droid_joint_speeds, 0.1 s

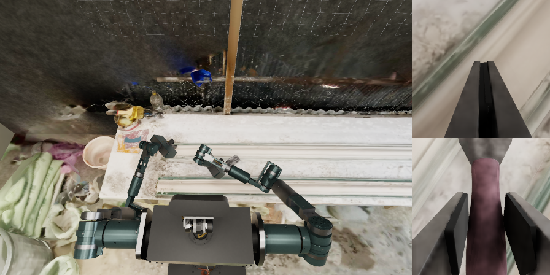R joints -44 105 28 -68 7 117 113, 429 -79 68, 26 -42 -87, -84 -54 1, 25. L joints -102 -97 110 -102 -13 84 26, 562 206 60, 40 -43 -81, -74 -67 -1, 0. Camera -103 -35 1325, 50 3 -86, 3 -100 -2

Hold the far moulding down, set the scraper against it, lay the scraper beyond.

[0.02, -0.24, -0.21, -0.40, 0.17, -0.16, -0.47, 1.00, -0.01, 0.23, 0.17, 0.01, -0.18, -0.13, -0.20, 1.00]
